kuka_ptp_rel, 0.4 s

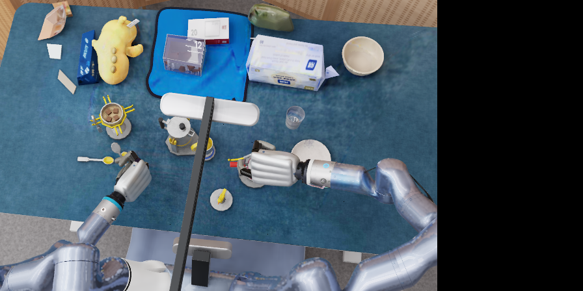R joints 34 -42 38 -107 23 -49 182, 318 -116 273, 36 7 -93, -21 98 0, 100, tips -21 69 138, -27 162 137, -27 82 75, -44 82 67, -61 88 57. L joints 11 -93 -26 -100 113 35 101, 323 247 58, 33 21 -92, 63 -77 4, 12, tips 28 97 107, 58 116 132, 54 83 87, 90 89 99, 80 91 59. Camera -82 -48 1505, 32 3 -95, 11 -99 0

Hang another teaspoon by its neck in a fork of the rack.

R: GRIP(104.2)
L: PTP_REL {A1 -3.77, A2 -5.47, A3 3.16, A4 15.38, A5 11.70, A6 13.09, A7 1.33}
L: GRIP(0.0)
